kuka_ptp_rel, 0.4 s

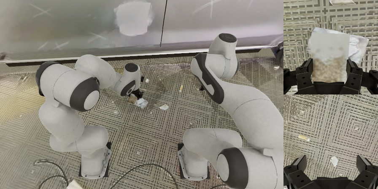R joints -1 -41 -1 -153 1 112 44, 331 -306 320, 0 2 -100, -100 2 0, 85. L joints 5 4 -36 -153 5 156 -61, 356 77 87, 0 0 -100, -34 -94 0, 54. Camera -193 19 1129, 48 0 -88, 1 -100 0

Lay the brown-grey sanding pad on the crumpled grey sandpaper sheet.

L: PTP_REL {A1 -1.23, A2 2.86, A3 0.52, A4 1.61, A5 4.08, A6 0.53, A7 -4.36}
L: GRIP(14.6)
